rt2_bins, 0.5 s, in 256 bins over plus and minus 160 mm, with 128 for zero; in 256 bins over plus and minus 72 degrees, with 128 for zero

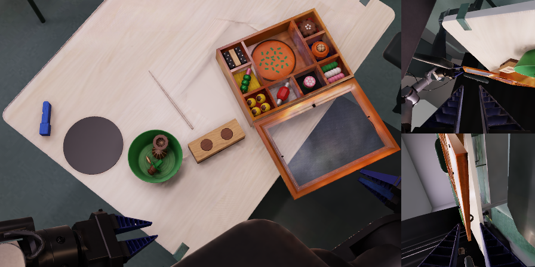R 113 -414 64, 89 34 -29, -32 4 -95, 34. L 251 28 129, -26 -80 -54, 95 -11 -29, 28. Camera 136 -16 1105, 23 -14 -96, -54 -84 0

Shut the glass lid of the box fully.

0 141 134 122 127 128 129 171 128 128 128 128 128 128 185
